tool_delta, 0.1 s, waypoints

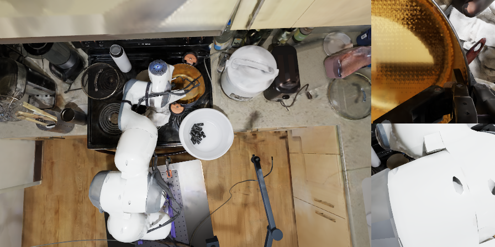R -112 1102 295, -3 100 -4, -90 -4 -43, 6. Camera 1250, 0 99 12, 100 0 0

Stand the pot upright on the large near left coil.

R495483479505496502494
